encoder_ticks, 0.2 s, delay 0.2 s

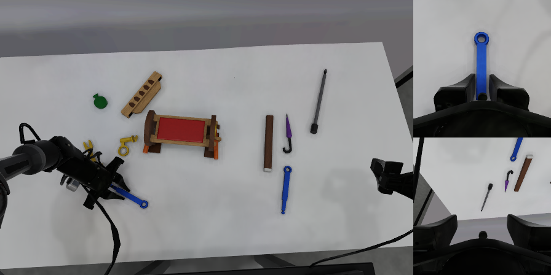R joints -12 63 -48 0 48 0, 266 -331 300, 55 -7 -83, 13 99 1, 78. L joints 5 129 -61 -26 50 -34, 272 252 17, -29 -41 -86, -87 49 5, 19. Camera 177 18 774, 31 -1 -95, -3 -100 0
1912,2760,1507,2045,2594,2048,78,2110,3520,1349,1754,2617,1656,19

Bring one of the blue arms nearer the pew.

1912,2760,1507,2045,2594,2048,78,2106,3460,1376,1739,2633,1629,0
